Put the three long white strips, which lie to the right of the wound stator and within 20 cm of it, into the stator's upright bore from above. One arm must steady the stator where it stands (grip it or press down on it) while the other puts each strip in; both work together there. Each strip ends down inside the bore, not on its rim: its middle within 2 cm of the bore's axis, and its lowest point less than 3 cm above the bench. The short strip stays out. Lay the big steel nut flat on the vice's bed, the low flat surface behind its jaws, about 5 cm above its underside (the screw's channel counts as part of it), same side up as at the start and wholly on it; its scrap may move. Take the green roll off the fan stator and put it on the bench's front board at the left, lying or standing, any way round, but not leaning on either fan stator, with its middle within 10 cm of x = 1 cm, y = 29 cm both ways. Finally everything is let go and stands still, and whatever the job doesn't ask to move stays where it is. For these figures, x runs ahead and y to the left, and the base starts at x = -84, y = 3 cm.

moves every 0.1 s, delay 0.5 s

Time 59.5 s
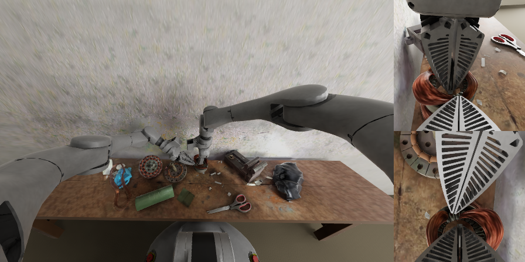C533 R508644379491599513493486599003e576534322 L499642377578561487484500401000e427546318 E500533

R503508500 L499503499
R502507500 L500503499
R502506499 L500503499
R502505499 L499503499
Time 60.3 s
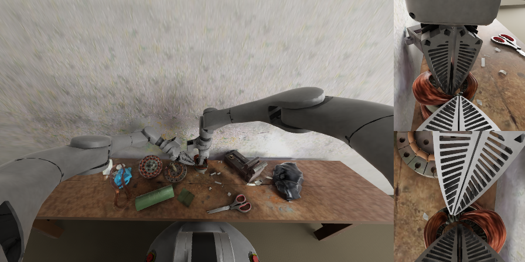C533 R508646379491599513493486599003e575535322 L499642377578561487484500401000e427546318 E500533

R501502500 L499503499
L500503499
L500503499
L499503499
L499503499
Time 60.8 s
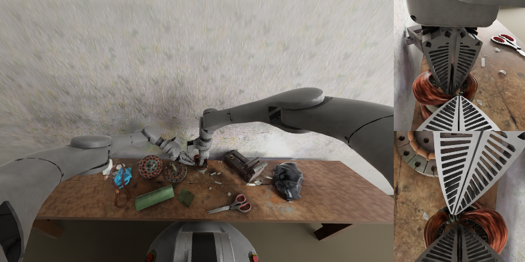C533 R508647379492599513493486599003e575535322 L499642377578561487484500401000e427546318 E500533

R500501499500500500514 L500503499
R500501500500500500506 L500503499
L499503499
L499503499
L500503499
L500503499
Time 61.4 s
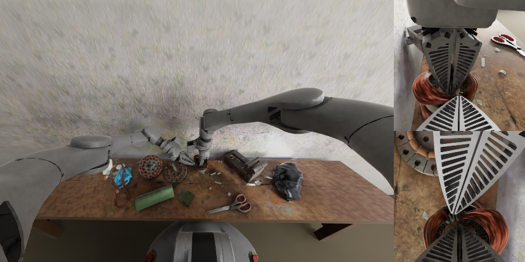C533 R508647379492599513493486599005e575536322 L499642377578561487484500401000e427546318 E500533

L499503499
R503478497 L499503499
R505456493 L499503499
R514449488501500500507 L500503499
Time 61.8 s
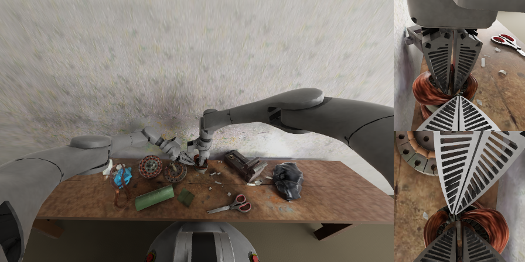C533 R508647379492599513493487599008e576535322 L499642377578561487484500401000e427546318 E500533

R522455483501500501507 L500503499
R521473485501501501505 L499503499
R515485492 L499503499
R511492492 L499503499
R509493493 L500503499
R508498494499504502500 L500503499
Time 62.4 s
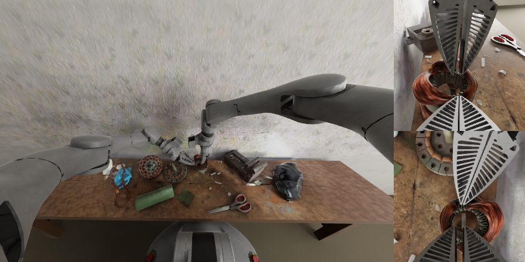C533 R512635374492599512492487599012e581527322 L499642377578561487484500401000e427546318 E500533

R509502493498508503500 L499503499
R509505492497510504500 L499503499
R507505493498507503500 L499503499
R507506494498506503500 L500503499
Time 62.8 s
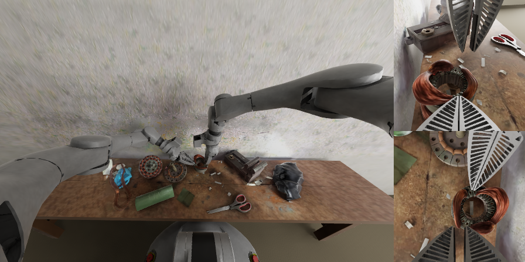C533 R518630369492599513492487599014e590523319 L499642377578561487484500401000e427546318 E500533

R506508492498506504500 L500503499
R508510492498507504500 L499503499
R507510492498507503500 L499503499
R507509493498507503500 L499503499
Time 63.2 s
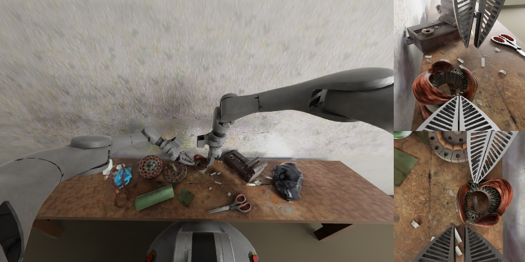C533 R521631366489599511502489599014e595525318 L499642377578561487484500401000e427546318 E500533

R507510492497507503500 L500503499
R508510492497508504500e512505493 L500503499
R507509493498508504500e512503493 L499503499
R507508495499507503500 L499503499
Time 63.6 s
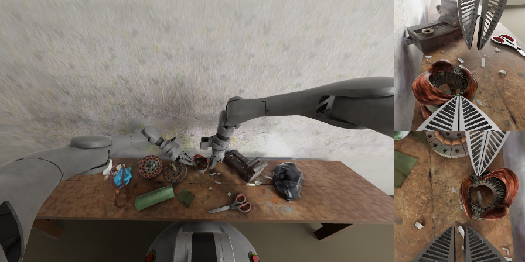C533 R524634364485598510511491599014e600529315 L499642377578561487484500401000e427546318 E500533

R507508495499507503500 L499503499
R507510492498507504500 L500503499
R506509493498506504500 L500503499
R505508493498504502500 L499503499
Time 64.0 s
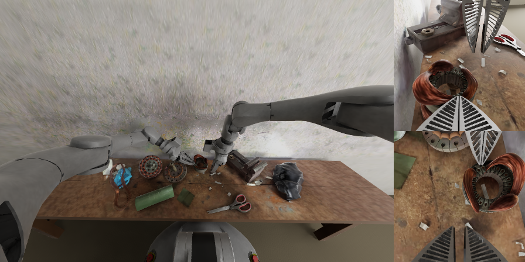C533 R526638361482598509520495598014e604532313 L499642377578561487484500401000e427546318 E500533

R505508494 L499503499
R505508494 L500503499
R506508494 L500503499
R505506495 L499503499
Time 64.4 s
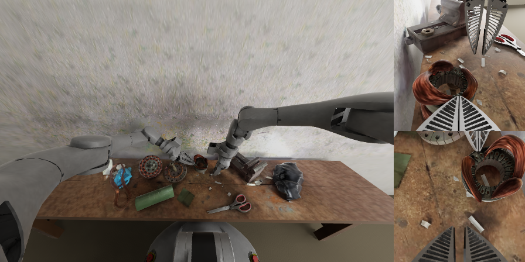C533 R529642359479597509529497596014e608535309 L499642377578561487484500401000e427546318 E500533

R504506496 L499503499
R504506496 L499503499
R504506496 L500503499
R504506497 L500503499
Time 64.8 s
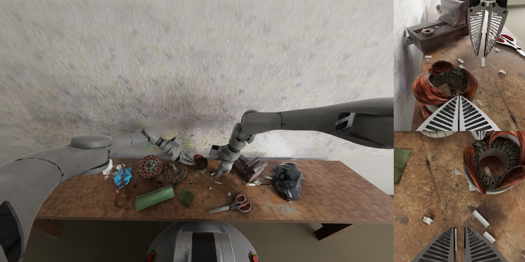C533 R531645356478597508532500595014e611537307 L499642377578561487484500401000e427546318 E500533

R504505497 L499503499
R504505497 L499503499
R503504497 L499503499
R503504497 L500503499
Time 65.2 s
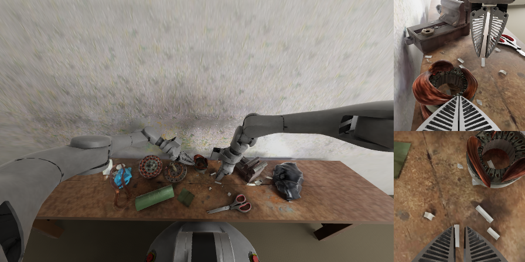C533 R533648354478597508532500595014e613538305 L499642377578561487484500401000e427546318 E500533

R502503498 L500503499
R501503499 L499503499
R500503500 L499503499
R500503500 L500503499
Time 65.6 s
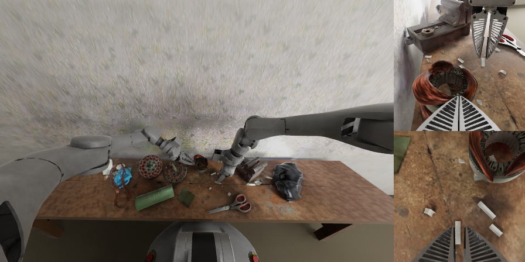C533 R535650353478597508532500595014e614539304 L499642377578561487484500401000e427546318 E500533

R500503501 L500503499
R500503501 L499503499
R500503500 L499503499
R500503500 L500503499
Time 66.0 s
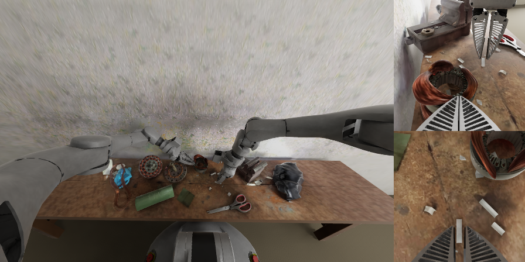C533 R535651352478597508532500595014e614540304 L499642377578561487484500401000e427546318 E500533

R500503500 L500503499
R500503501 L499503499
R500503501 L499503499
R500502500 L499503499
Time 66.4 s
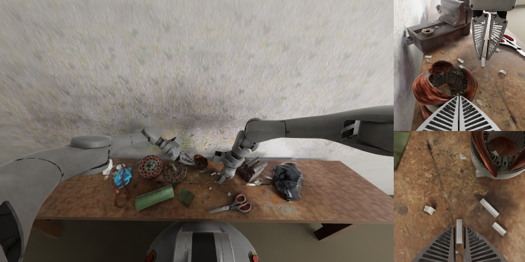C533 R535653352478597508533500595014e614540304 L499642377578561487484500401000e427546318 E500533

R500503500 L500503499
R500503501 L500503499
R500503500 L499503499
R500502500 L499503499
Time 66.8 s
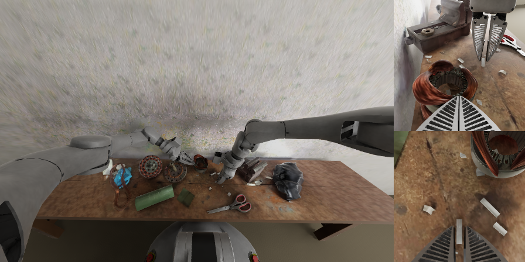C533 R535654352478597508533500595014e614541303 L499642377578561487484500401000e427546318 E500533

L499503499
L500503499
L500503499
L499503499
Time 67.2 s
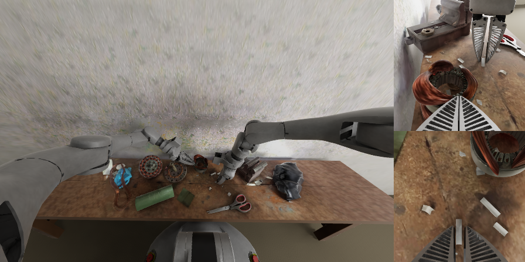C533 R535655352478597508533500595014e614541303 L499642377578561487484500401000e427546318 E500533

L499503499
L499503499
L500503499
L500503499
R500501500 L499503499
R500502500 L499503499
L500503499
L500503499
L499503499
L499503499
L499503499
L500503499
L500503499
L499503499
R500501500500500500495 L499503499
R500501500500500500495 L500503499
R499501499500500500495 L500502499
R499501499500500500495 L499502499
R500501499500500500495 L499503499
R500500500 L499503500
L499503500
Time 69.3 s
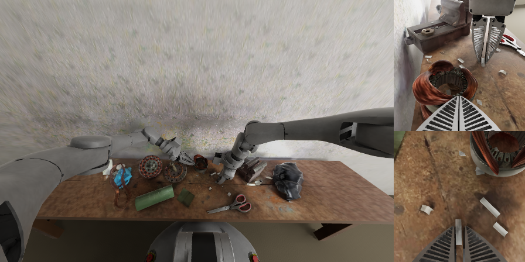C533 R533660349478597508533499595010e611547300 L496647374578561487484500401000e424551315 E500533

L499502499
R500500500500500500509 L499502499
L499502499
L499503499
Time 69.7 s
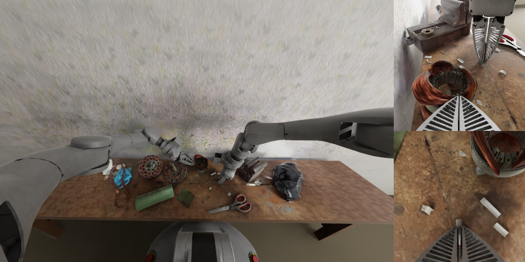C533 R533660349478597508533499595004e611547300 L496647374578561487484500401000e424551315 E500533

L499502499
R498488502 L499502499
R497476504 L499502500
R492472509502495498500 L499502500
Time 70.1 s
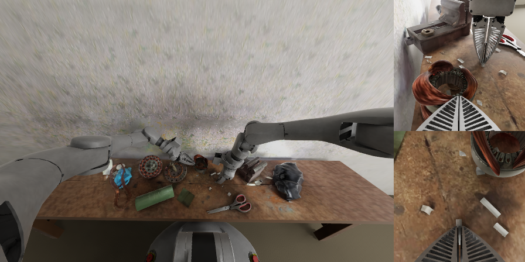C533 R533660349478597508533499595004e611547300 L496647374578561487484500401000e424551315 E500533

R489476513503490496500 L500502500
R484477517504487494500
R483478520505486493500
R480476521505485493500
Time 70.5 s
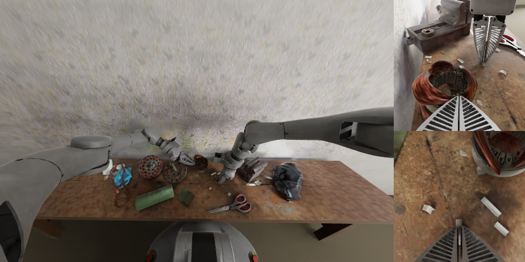C533 R533660349478597508533500595004e611546300 L496647374578561487484500401000e424551315 E500533

R479475521504486493500
R478474523505486493500
R478474523505485494500
R485483514503491496500
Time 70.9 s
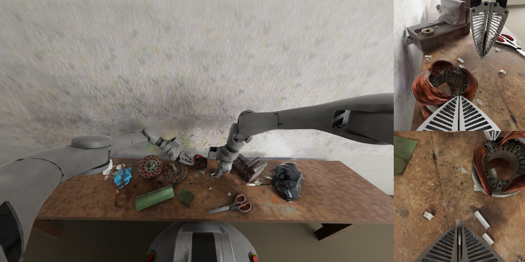C533 R529651353482598508522496598004e606541305 L496647374578561487484500401000e425551315 E500533

R493491506502497499500
R499497501
R501498501
R501498502
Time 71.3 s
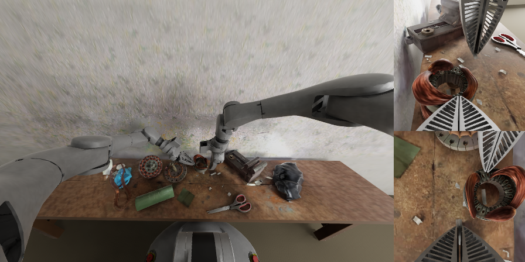C533 R522643360490599511501489599004e595532313 L496647374578561487484500401000e425551315 E500533

R501497502
R500498502
hold
hold
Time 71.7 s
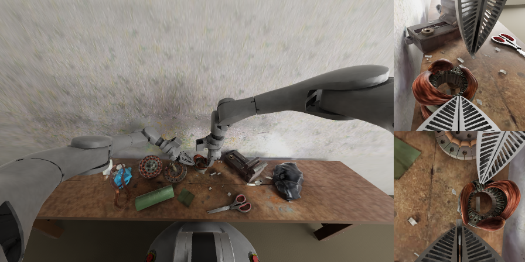C533 R518639363492599513492487599004e590528315 L496647374578561487484500401000e425551315 E500533

hold
R495500504
R491501508
R488501510
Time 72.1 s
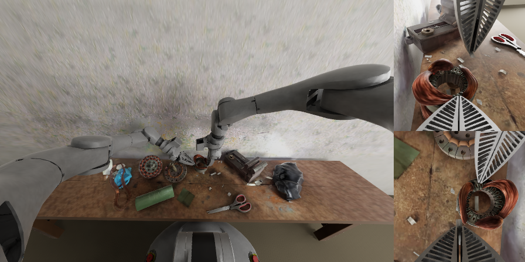C533 R518639364492599513493486599004e590528315 L496647374578561487484500401000e425551315 E500533

R486502509
R486502509
R486503509
R486505509
R486506509
R487507508
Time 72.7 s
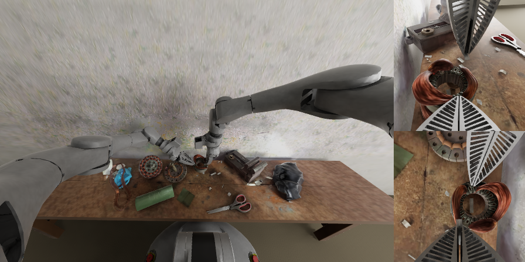C533 R516638367492599513494486599004e587528316 L496647374578561487484500401000e425551315 E500533

R489509506
R491512504
R493513503
R494512502
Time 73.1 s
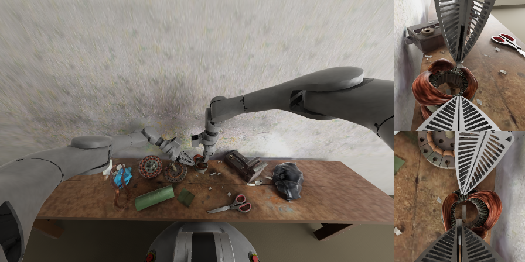C533 R512639371492599514494486599004e582529318 L496647374578561487484500401000e425551315 E500533

R496511501
R498512499
R500512499
R500512500
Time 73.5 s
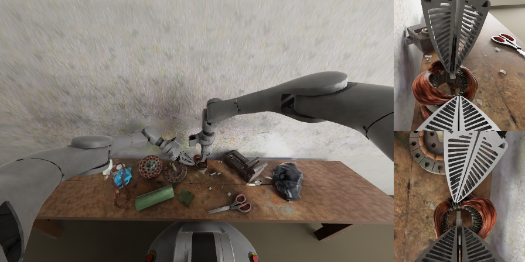C533 R509641374492599514494486599004e578532319 L496647374578561487484500401000e425551315 E500533

R499510500
R499510499
R500508500
R500508500
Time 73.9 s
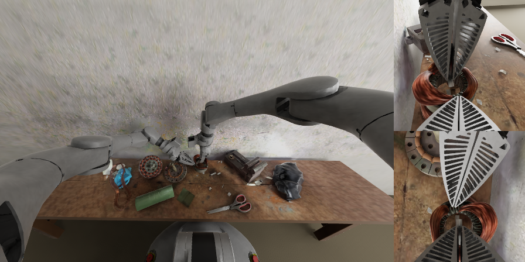C533 R507644375492599513493486599004e575534319 L496647374578561487484500401000e425551315 E500533

R500508500
R500508499
R500508499
R500507500
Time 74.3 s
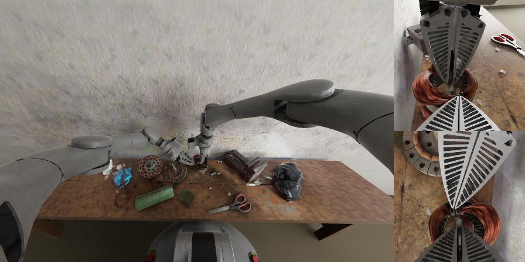C533 R507647376492599513493486599004e575536319 L496647374578561487484500401000e425551315 E500533

R500507500
R500507499
R500507499
R500506500
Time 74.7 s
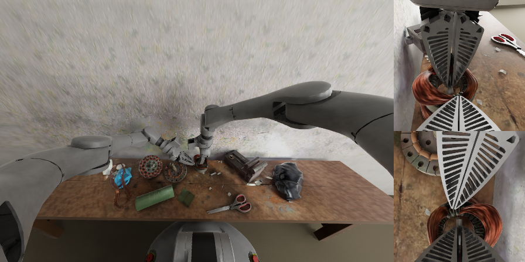C533 R507648376492599513493486599004e574537319 L496647374578561487484500401000e425551315 E500533

R500506500
R500507499
R500507499
R500507499
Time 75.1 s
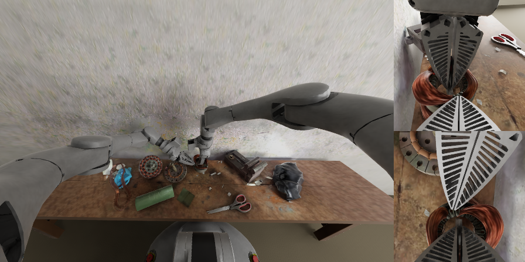C533 R507649376492599513493486599004e574538319 L496647374578561487484500401000e425551315 E500533

R500507499
R500507499
R500505500
R500504500
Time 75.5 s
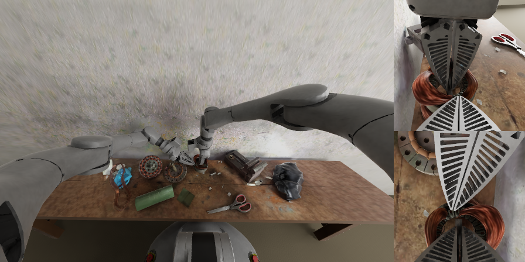C533 R506650376492599513493486599004e574538319 L496647374578561487484500401000e425551315 E500533

R500504499
R501504498
R501504498
R500503499
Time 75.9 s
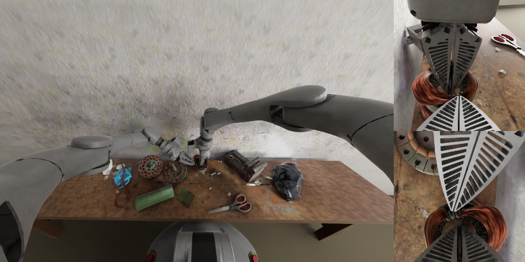C533 R506652376492599513493486599004e573539319 L496647374578561487484500401000e425551315 E500533

R500502500
hold
hold
hold
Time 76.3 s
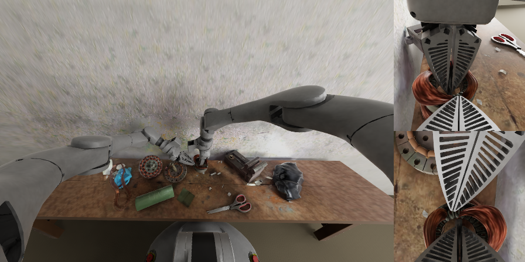C533 R506652376492599513493486599004e573539319 L496647374578561487484500401000e425551315 E500533

R500501500499500500514
R500501500499500500506
hold
hold
hold
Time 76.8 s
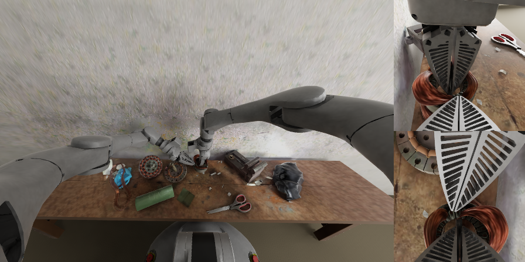C533 R506652376492599513493486599004e573540319 L496647374578561487484500401000e425551315 E500533

hold
hold
R502478497
R505456494
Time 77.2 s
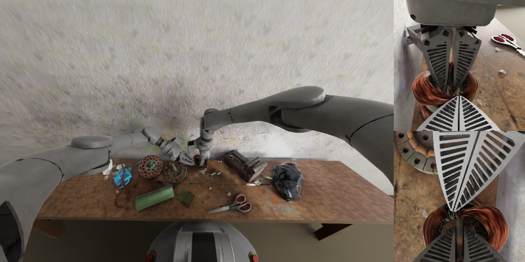C533 R506652376492599513493487599009e573540319 L496647374578561487484500401000e425551315 E500533

R519448492501500500506
R531453490502501500506
R529470492
R520484497
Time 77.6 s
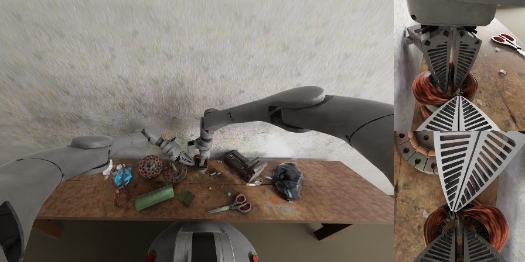C533 R507652375492599512493487599009e574538319 L496647374578561487484500401000e425551315 E500533

R515493497e517499495
R514494496e516500495
R511500496497495502500
R510507496495490504500
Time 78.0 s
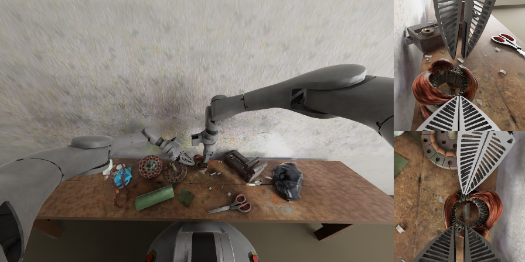C533 R514636370492599512492487599014e583528317 L496647374578561487484500401000e425551315 E500533

R508507499496491505500
R505507500497492504500
R505510500497492503500
R504514499496492503500
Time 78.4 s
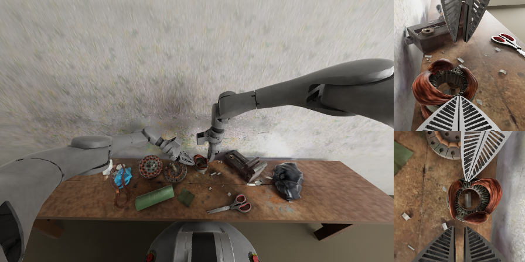C533 R520634368492599512491487599014e590526315 L496647374578561487484500401000e425551315 E500533

R504513498496493503500
R504514498496493503500
R504514498496492503500
R504515498495491504500
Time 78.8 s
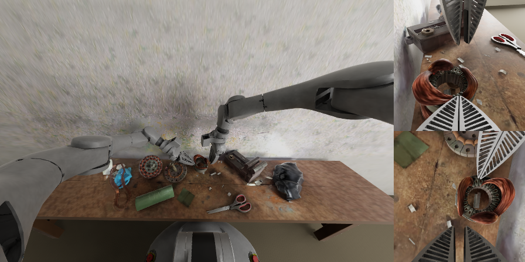C533 R523637367486599505478492597014e595527313 L496647374578561487484500401000e425551315 E500533

R503513498496493503500
R503514498497496502500
R503514497498497501500
R504514497
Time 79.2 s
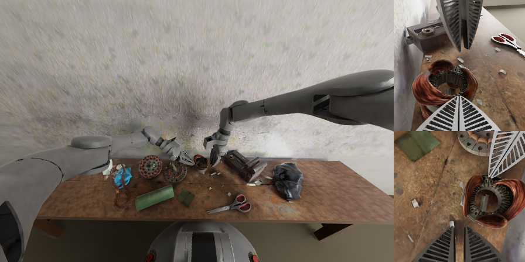C533 R524641366482598499469495595014e596530312 L496647374578561487484500401000e425551315 E500533

R503512498499498501500
R501508500
R501508499
R502508499
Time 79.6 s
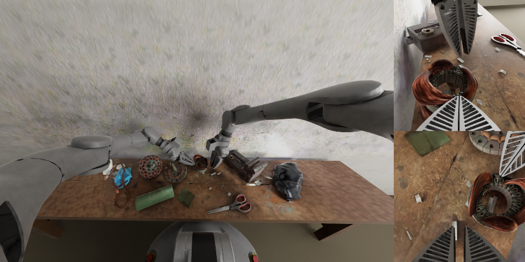C533 R526646366479597492460498592014e596535312 L496647374578561487484500401000e425551315 E500533

R502509500
R502508500
R501507499
R501506500
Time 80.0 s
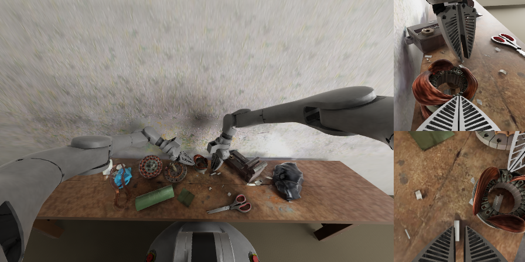C533 R527651365478597491458499591014e596538312 L496647374578561487484500401000e425551315 E500533

R502506500
R502506501
R501504501
R501504501
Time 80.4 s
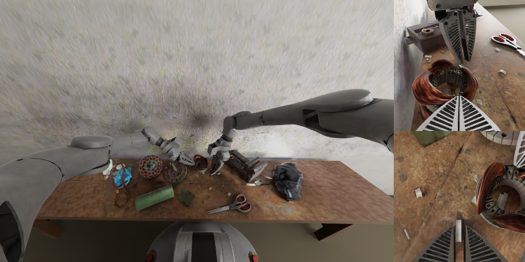C533 R528654364478597490458499591014e596540312 L496647374578561487484500401000e425551315 E500533

R500504501
R500504501
R499504501
R499504501
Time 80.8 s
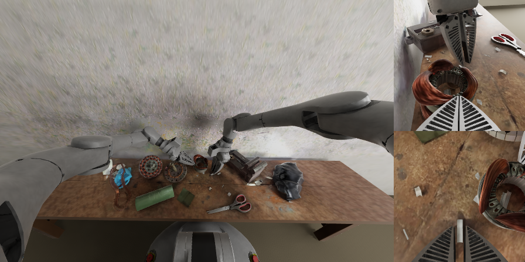C533 R528656364478597490457500590014e596541312 L496647374578561487484500401000e425551315 E500533

R500503501
R500502501
R500503501
R500503501
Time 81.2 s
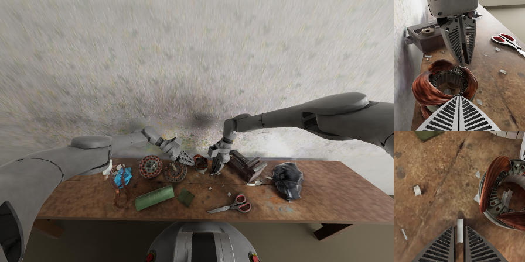C533 R528657364478597490458500591014e596542312 L496647374578561487484500401000e425551315 E500533

R500503501
R499503501
R499504501
R500504501
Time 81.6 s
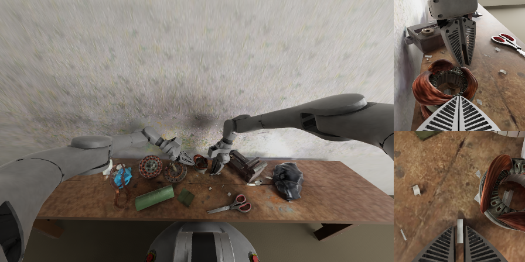C533 R528658364478597490458500591014e596542312 L496647374578561487484500401000e425551315 E500533

R500503501
R500502501
hold
hold
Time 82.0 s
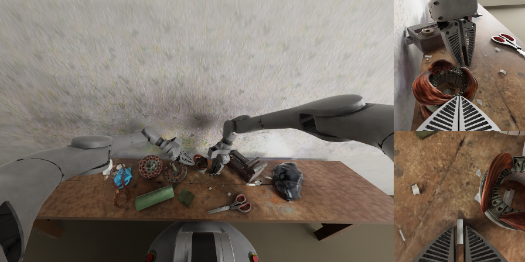C533 R528659364478597490458500591014e595543312 L496647374578561487484500401000e425551315 E500533

hold
hold
hold
hold
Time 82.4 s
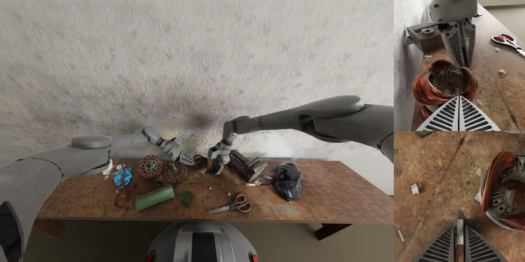C533 R528660364478597490458499591014e595544312 L496647374578561487484500401000e425551315 E500533

hold
hold
R500502500
R500502500
R500502499
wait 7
R500502500500500500495
R500502500500500500495
R499501500500500500495
R499501500500500500495
R500501500500500500495
hold
hold
hold
